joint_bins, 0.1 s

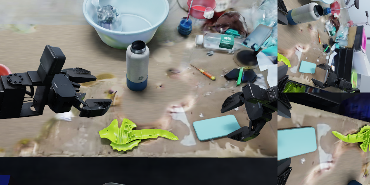R joints 44 -117 -27 -87 -55 -12 62, 474 -307 59, 5 59 -80, 99 6 10, 82. L joints -73 57 -30 -119 104 70 4, 457 77 277, 47 -75 -47, -85 -53 0, 82. Camera 1 7 863, 60 -3 -80, -1 -100 3

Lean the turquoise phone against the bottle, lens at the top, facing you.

151 114 119 157 117 113 147 255 128 128 128 128 128 128 128 255
